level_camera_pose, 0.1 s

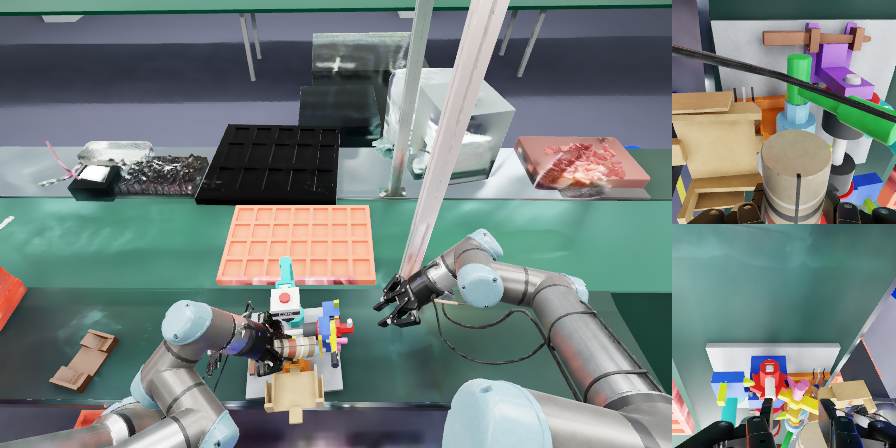R 111 811 442, -69 70 -16, 17 -6 -98, 41. L -119 834 366, 49 85 21, -10 -19 98, 48. Camera 974, 0 73 68, 100 0 0
R528703361431570484517494402041 L470709341549585521490481598048

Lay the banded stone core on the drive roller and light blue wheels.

R528703361431570484517494402040 L470710345548585521490481598008
